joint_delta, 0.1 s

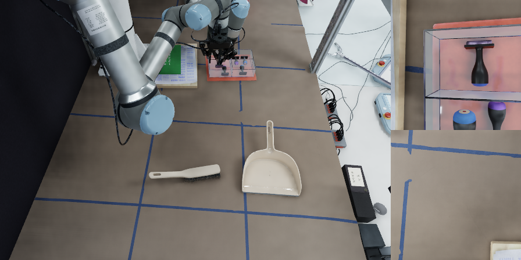R joints 43 -58 114 -110 118 141, 454 -216 215, 0 0 -100, -100 -9 0, 38. L joints -34 -159 -56 -91 -124 -159, 486 -75 80, -21 -2 -98, 97 9 -21, 13. Camera 417 -1132 1000, -3 57 -82, 100 6 1

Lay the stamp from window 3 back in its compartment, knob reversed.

L518501553436513482487
